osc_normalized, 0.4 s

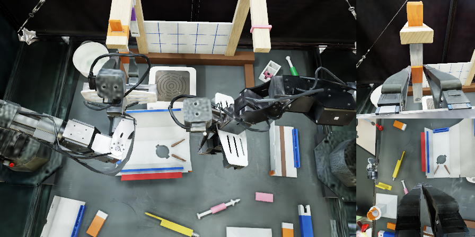R -33 -22 251, -22 51 -83, 97 11 -20, 0. L 161 160 307, 100 2 0, 2 -100 0, 22. Camera -183 23 836, 36 2 -93, 5 -100 0

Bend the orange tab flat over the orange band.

[0.247, 0.068, 0.283, 0.199, -0.391, -0.060, 1.00, 0.000, 0.000, 0.000, 0.000, 0.000, 0.000, 0.76]
